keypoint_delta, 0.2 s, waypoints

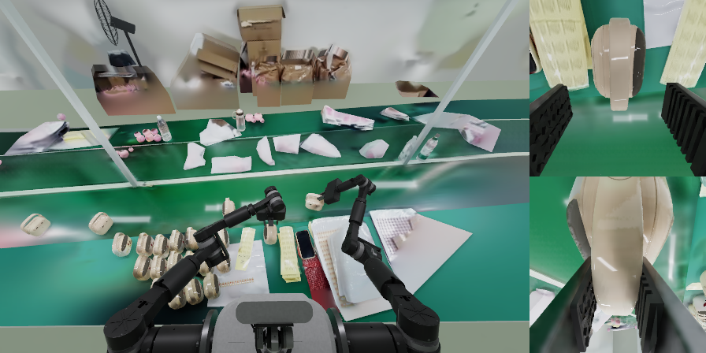R 314 1132 775, -54 82 19, -33 0 -94, 20. L 13 1085 581, 0 100 0, -100 0 -1, 59. Camera 1266, -1 77 64, 100 2 0

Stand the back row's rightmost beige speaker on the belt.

R500508500493500481507500519 L502532500503500499494500499
